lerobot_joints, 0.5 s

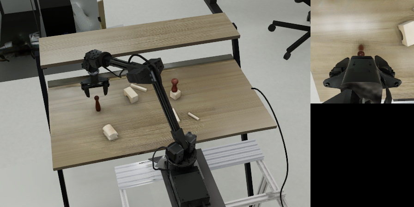R joints 32 30 -13 0 75 34, 341 213 99, -2 -1 -100, -5 -100 1, 50. Camera -710 262 1053, 69 -18 -70, -25 -97 0
{"j1.pos": 32.2, "j2.pos": 29.6, "j3.pos": -12.9, "j4.pos": 0.3, "j5.pos": 74.9, "j6.pos": 33.8, "grip.pos": 100}

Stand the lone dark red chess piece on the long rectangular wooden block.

{"j1.pos": 32.2, "j2.pos": 30.6, "j3.pos": -11.1, "j4.pos": 0.0, "j5.pos": 71.0, "j6.pos": 34.0, "grip.pos": 100}
